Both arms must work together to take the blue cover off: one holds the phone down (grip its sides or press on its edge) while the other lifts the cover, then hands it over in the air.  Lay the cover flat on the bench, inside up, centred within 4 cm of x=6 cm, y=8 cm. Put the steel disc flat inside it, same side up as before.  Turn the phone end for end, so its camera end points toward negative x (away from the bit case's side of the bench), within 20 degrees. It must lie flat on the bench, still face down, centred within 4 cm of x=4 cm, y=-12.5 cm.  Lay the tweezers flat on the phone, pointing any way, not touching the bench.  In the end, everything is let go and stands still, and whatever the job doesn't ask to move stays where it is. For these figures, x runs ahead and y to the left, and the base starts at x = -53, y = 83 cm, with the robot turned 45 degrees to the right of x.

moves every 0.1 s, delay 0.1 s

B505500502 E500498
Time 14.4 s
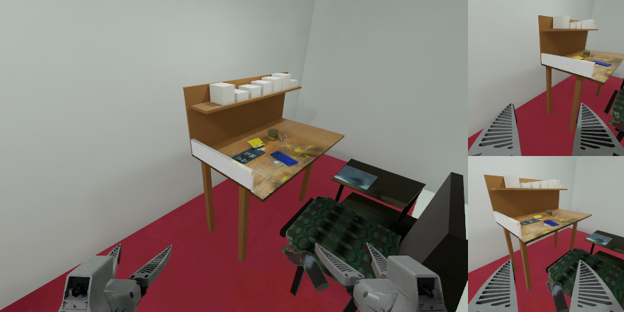C530 R570610326500536593600500500119e551559165 L443612327502537593600502497119e439557164 E500530

B510499502
B515499502
B519498501
B521498502
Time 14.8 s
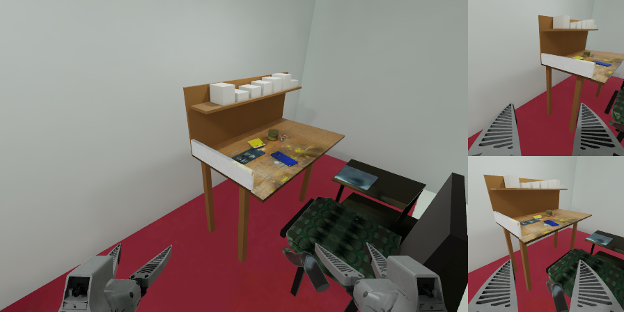C530 R570610326500536593600500500119e551559165 L443612327502537593600502497119e439557165 E500530

B522497502
B522497502
B522497503
B522497503
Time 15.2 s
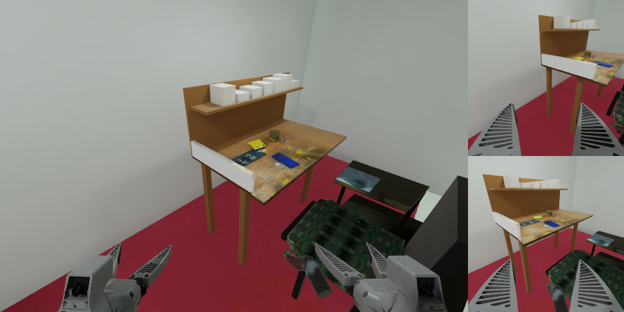C530 R570614328499536593600500501119e552563167 L443616329501537593600502498119e440561166 E500530

B522497503
B522496502
B522496502
B522496502
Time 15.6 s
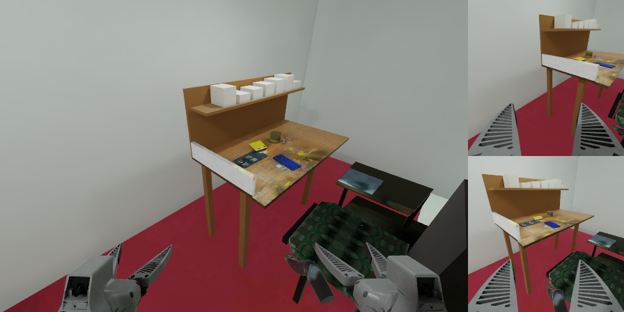C530 R571614328499536593600500501119e552563167 L443616329502537593600502497119e440561167 E500530

B522496502
B522496503
B522496503
B522496503
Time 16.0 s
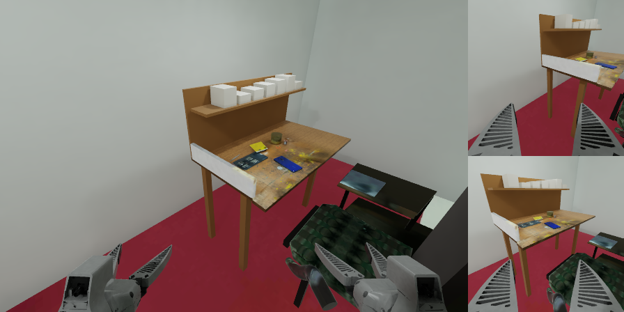C530 R568613330499536593600500501119e551561169 L441614330501537593600502498119e439559168 E500530

B522496502
B522497502
B522497502
B522497503
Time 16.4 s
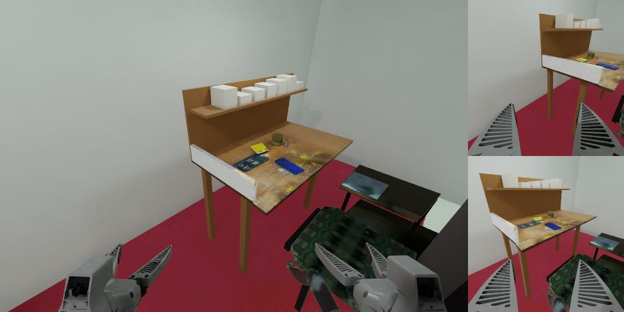C530 R571612330498536593600500502119e555560168 L444613329500537593600502499119e443558166 E500530

B522496502
B522496502
B522496502
B522496503
